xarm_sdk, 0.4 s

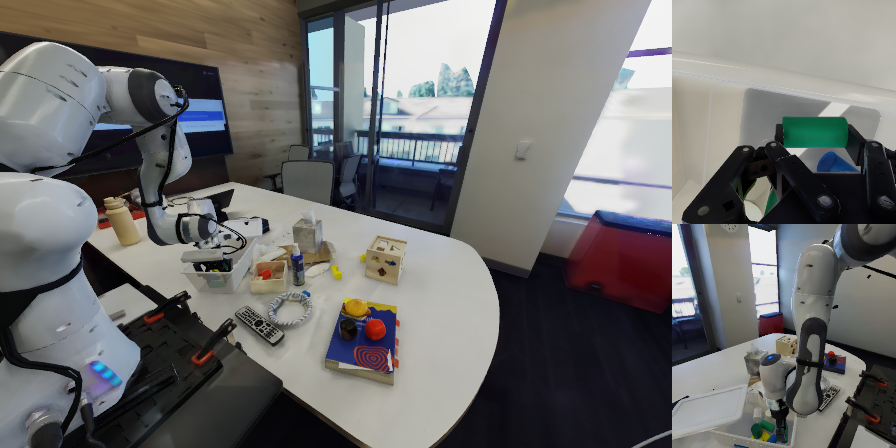R 401 256 29, -8 -6 -100, -60 80 0, 60. Camera -7 -537 643, 78 45 -43, 50 -87 -1
arm.set_servo_cartesian([400.9, 255.9, 28.5, 179.9, -5.7, -142.8])
arm.set_gripper_position(581)

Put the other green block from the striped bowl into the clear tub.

arm.set_servo_cartesian([399.8, 257.0, 29.5, 180.1, -5.8, -143.1])
arm.set_gripper_position(194)
